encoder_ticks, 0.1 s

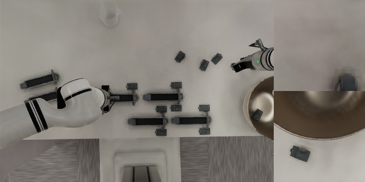R joints 46 81 -130 -59 -114 -68 -5, 405 -336 75, 13 -9 -99, -49 86 -14, 30. L joints -59 -96 156 74 110 61 24, 290 122 20, 0 -3 -100, 100 0 0, 30. Camera 295 20 720, 3 0 -100, -2 -100 0
2566,2971,566,1381,750,1270,1994,30,1381,952,3819,2889,3303,2739,2320,30

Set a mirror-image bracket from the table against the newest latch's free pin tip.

2558,2983,629,1539,745,1287,2032,31,1381,952,3819,2889,3303,2739,2320,0
